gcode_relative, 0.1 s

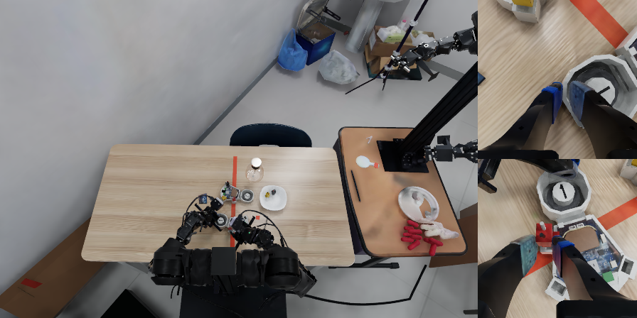R 218 -3 56, 37 64 -67, 87 -50 0, 12. L 292 69 25, 39 -37 -84, -69 -72 0, 7. Camera -127 -34 1291, 49 1 -87, 2 -100 1

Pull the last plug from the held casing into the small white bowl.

T1 G91 G1 X-1.8 Y-11.3 Z5.3 A0.1 B0.3 C-0.5 S0.0
T2 G91 G1 X0.0 Y0.0 Z0.0 A0.0 B0.0 C0.0 S0.0
